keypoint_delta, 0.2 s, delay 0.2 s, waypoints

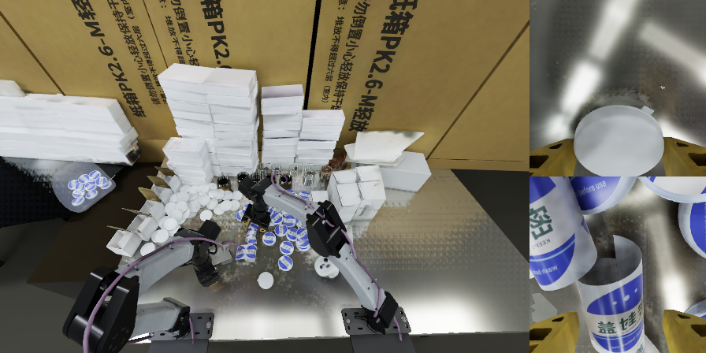R -68 793 429, -22 97 -8, 93 19 -32, 55. L -232 805 250, -1 100 -3, 53 -2 -85, 54. Camera 826, -2 75 66, 100 3 0

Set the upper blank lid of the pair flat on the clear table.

R495510499512503496489498506 L500503501509501492496500515
